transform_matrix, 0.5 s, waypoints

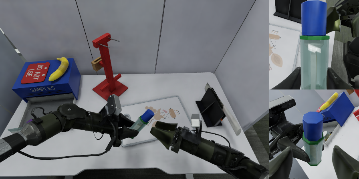R 194 -72 249, 46 89 -4, 66 -37 -66, 50. L 202 2 221, 6 -85 -52, -94 -23 26, 33. Camera -11 -10 699, 63 2 -78, 1 -100 -2
right matrix: 0.598 0.657 0.458 0.194 -0.274 -0.370 0.888 -0.072 0.753 -0.657 -0.041 0.249; gripper: 0.050
left matrix: 0.343 -0.937 0.064 0.202 -0.473 -0.232 -0.850 0.002 0.812 0.261 -0.523 0.221; gripper: 0.033

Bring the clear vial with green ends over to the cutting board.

right matrix: 0.604 0.661 0.445 0.213 -0.239 -0.382 0.893 -0.029 0.760 -0.646 -0.073 0.242
left matrix: 0.342 -0.937 0.065 0.202 -0.460 -0.228 -0.858 -0.003 0.819 0.263 -0.509 0.223; gripper: 0.000
